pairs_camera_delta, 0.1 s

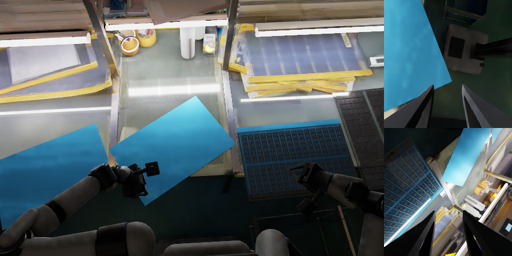R 319 141 1001, -56 -12 82, -68 -49 -54, 39. L -170 215 1130, 40 48 78, 25 76 -60, 39. Camera 1224, 0 -43 -90

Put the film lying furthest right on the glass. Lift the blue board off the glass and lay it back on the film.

R: position x=+29 y=+12 z=+21 rotation rx=-4.1 ry=-14.8 rz=+15.3 grip=+1 | L: position x=-17 y=+19 z=+15 rotation rx=-5.1 ry=+5.3 rz=-12.0 grip=+1
